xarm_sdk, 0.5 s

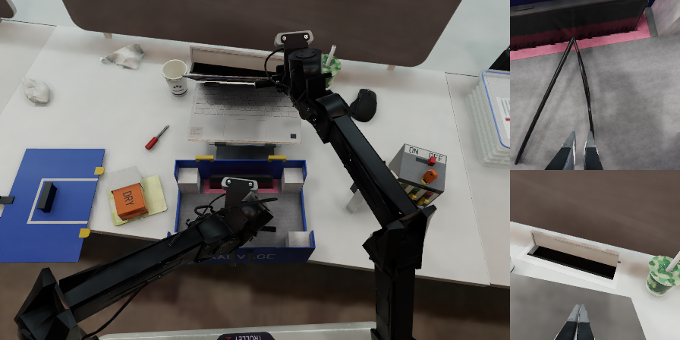R 603 -109 275, 90 13 -42, 14 -99 0, 0. L 296 3 99, 52 -12 -85, -17 -98 3, 11. Camera 4 8 850, 49 -5 -87, -4 -100 4
right.set_servo_cartesian([602.6, -109.0, 274.7, 179.8, -65.3, 8.5])
right.set_gripper_position(0)
left.set_servo_cartesian([296.2, 3.3, 98.9, 177.7, -32.1, -8.6])
left.set_gripper_position(109)

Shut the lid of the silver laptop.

right.set_servo_cartesian([561.8, -109.4, 216.2, 179.9, -56.0, 7.9])
left.set_servo_cartesian([296.9, 3.5, 100.1, 177.6, -32.1, -8.5])
left.set_gripper_position(175)
